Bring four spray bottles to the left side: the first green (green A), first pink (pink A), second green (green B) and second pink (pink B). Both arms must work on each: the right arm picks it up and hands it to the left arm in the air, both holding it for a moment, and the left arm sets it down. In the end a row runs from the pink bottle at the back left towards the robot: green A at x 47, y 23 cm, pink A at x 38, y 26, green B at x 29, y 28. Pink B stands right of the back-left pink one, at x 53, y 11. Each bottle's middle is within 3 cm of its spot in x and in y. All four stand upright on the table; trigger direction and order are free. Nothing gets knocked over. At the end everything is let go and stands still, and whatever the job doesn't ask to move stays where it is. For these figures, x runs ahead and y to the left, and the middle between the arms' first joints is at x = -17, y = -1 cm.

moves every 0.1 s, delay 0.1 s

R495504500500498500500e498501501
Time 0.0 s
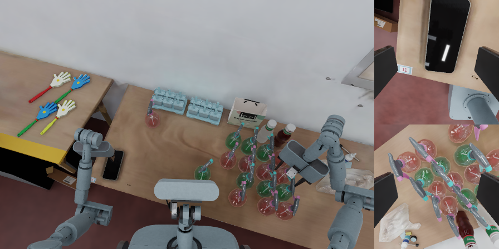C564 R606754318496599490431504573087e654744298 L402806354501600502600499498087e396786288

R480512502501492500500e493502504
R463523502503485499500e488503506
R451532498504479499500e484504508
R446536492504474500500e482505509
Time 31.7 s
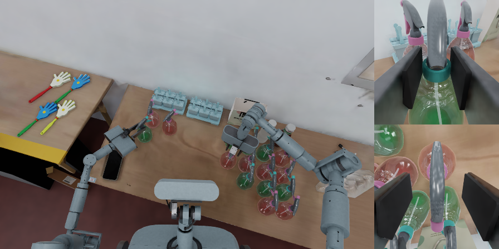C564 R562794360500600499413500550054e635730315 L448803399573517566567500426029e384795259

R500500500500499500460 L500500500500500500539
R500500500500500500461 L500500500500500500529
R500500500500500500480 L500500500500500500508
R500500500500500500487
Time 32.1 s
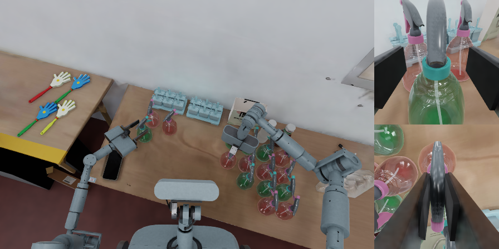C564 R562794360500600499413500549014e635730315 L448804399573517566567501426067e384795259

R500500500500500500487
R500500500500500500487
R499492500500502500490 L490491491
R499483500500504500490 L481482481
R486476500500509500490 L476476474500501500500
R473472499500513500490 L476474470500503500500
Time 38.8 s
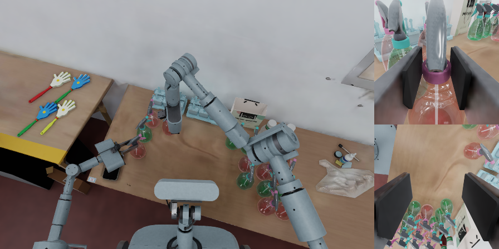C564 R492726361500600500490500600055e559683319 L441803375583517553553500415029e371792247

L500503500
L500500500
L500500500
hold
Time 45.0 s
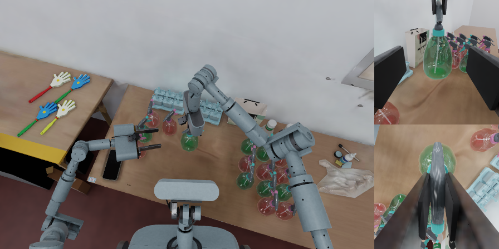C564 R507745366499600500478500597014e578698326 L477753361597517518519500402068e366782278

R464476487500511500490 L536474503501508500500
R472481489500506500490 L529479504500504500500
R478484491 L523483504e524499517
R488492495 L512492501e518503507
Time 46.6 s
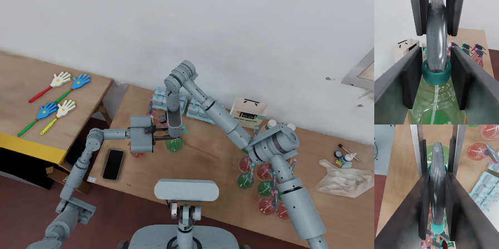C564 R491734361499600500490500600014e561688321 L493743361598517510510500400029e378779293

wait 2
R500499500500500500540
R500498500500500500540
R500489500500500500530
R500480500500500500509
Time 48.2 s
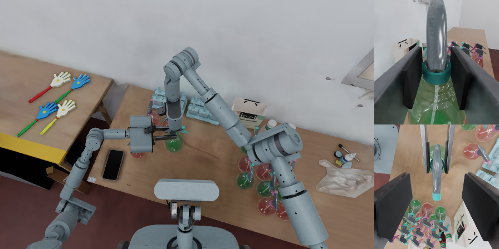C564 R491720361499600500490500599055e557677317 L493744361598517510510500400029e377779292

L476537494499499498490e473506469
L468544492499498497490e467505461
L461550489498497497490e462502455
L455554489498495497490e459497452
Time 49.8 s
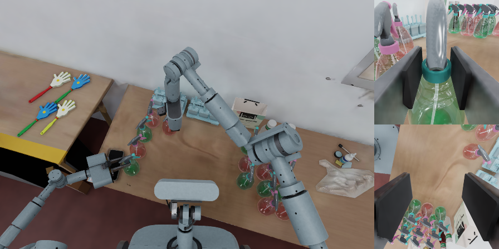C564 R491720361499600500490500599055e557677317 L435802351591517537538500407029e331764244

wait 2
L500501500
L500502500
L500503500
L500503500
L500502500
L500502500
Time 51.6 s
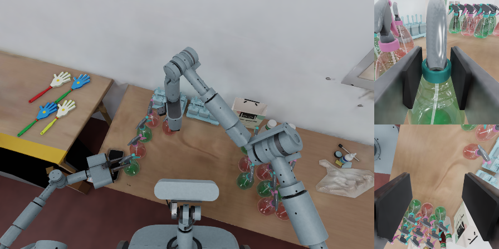C564 R491720361499600500490500599055e557677317 L434803351591516538538500408033e331765244

L490491496500500500530
L482482491500500500509
L475476489
L472475487
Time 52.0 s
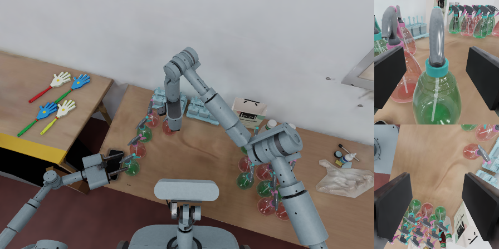C564 R491720361499600500490500599055e557677317 L429799349591517538538501408068e328761241

L473477488
L476478488
L487488493
L496498498
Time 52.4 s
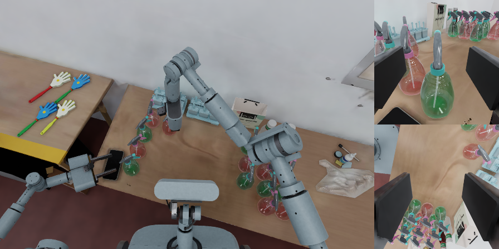C564 R491720361499600500490500599055e557677317 L419790345591517538538501408068e323753235

hold
hold
hold
hold
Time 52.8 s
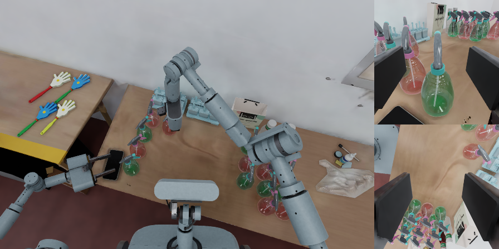C564 R491720361499600500490500599055e557677317 L418789344591517538538501408068e323753234

hold
hold
hold
hold
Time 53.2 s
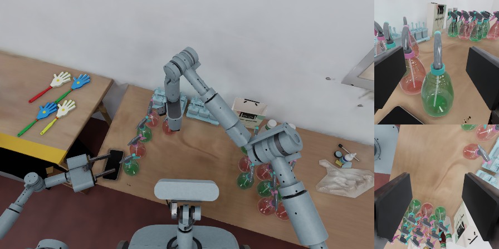C564 R491720361499600500490500599055e557677317 L418789344591517538538501408068e323753234

hold
hold
hold
hold
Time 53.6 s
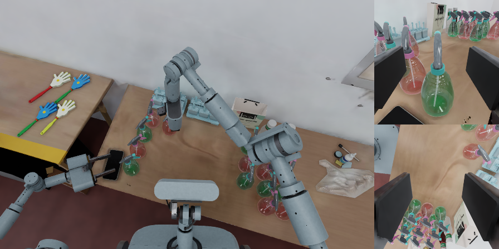C564 R491720361499600500490500599055e557677317 L418789344591517538538501408068e323753234

done
